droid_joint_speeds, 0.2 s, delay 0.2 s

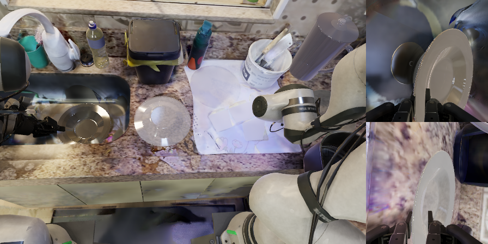R joints -43 28 21 -140 -118 117 71, 418 -648 49, 16 -87 -47, 8 -46 88, 26. L joints 0 58 27 -116 -84 110 80, 455 379 -120, 16 -71 -68, 15 -66 73, 16. Camera -16 0 844, 46 -13 -88, -7 -99 11

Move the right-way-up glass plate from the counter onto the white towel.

[0.00, 0.00, 0.01, 0.00, 0.00, 0.00, 0.00, 0.71, 0.01, 0.00, 0.01, 0.00, 0.00, -0.01, 0.01, 1.00]
